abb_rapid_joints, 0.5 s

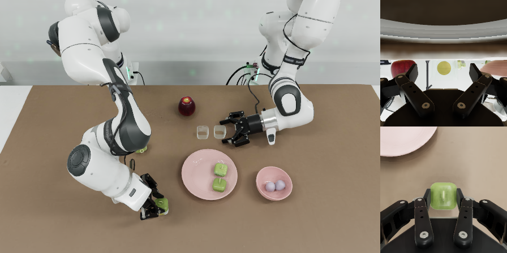R joints 3 50 15 -65 18 118 -90, 744 -132 59, -3 47 -88, 100 9 2, 45. L joints -2 16 -16 -138 -89 120 -29, 438 95 18, 0 -92 -39, 100 0 0, 88. Camera 1042 -65 880, -59 3 -81, 3 100 2
T_ROB_R: MoveAbsJ [2.7,49.8,14.8,-64.8,18.0,118.0,-90.0], vmax, fine, tool0;
T_ROB_R: g_MoveTo 45.1;
T_ROB_L: MoveAbsJ [-1.8,16.4,-15.9,-137.9,-89.0,120.3,-29.0], vmax, fine, tool0;
T_ROB_L: g_MoveTo 87.6;

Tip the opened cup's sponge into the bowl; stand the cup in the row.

T_ROB_R: MoveAbsJ [3.4,36.7,15.0,-76.9,20.1,118.7,-84.1], vmax, fine, tool0;
T_ROB_R: g_MoveTo 19.6;
T_ROB_L: MoveAbsJ [-1.5,11.0,-15.7,-139.2,-87.2,118.9,-33.5], vmax, fine, tool0;
T_ROB_L: g_MoveTo 87.4;
